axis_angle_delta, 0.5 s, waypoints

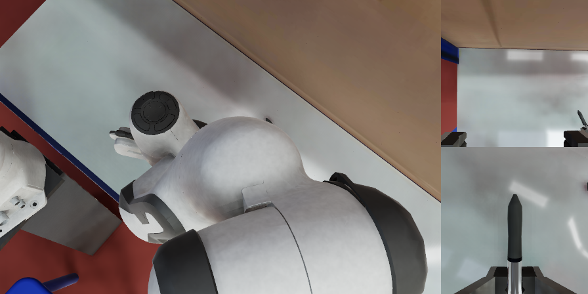R 218 70 62, 1 -1 -100, 44 -90 1, 10. L 335 319 312, 1 0 -100, 2 -100 0, 78. Camera 77 -161 1063, 21 17 -96, 64 -77 0

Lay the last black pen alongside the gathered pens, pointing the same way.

right position: 5.1 -6.2 -1.0; rotation: 0.01 0.03 1.00 25.4; gripper: 0.5
